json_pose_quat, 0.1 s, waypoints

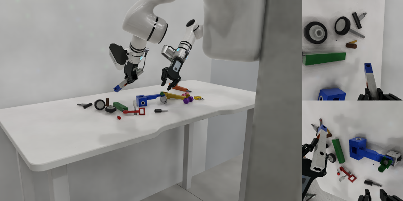R 324 -7 94, -19 69 -70, -37 -71 -60, 25. L 464 89 110, 65 -25 -72, 73 -4 68, 18. Camera -465 763 318, 73 -63 -26, -65 -76 0
{"right": {"position": [0.324, -0.007, 0.094], "rotation": [0.356, -0.910, 0.143, 0.157], "gripper": 0.025}, "left": {"position": [0.464, 0.089, 0.110], "rotation": [0.334, 0.700, 0.607, 0.176], "gripper": 0.018}}

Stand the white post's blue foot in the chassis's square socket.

{"right": {"position": [0.324, -0.008, 0.094], "rotation": [0.356, -0.910, 0.142, 0.157]}, "left": {"position": [0.464, 0.088, 0.116], "rotation": [0.345, 0.674, 0.634, 0.159], "gripper": 0.000}}
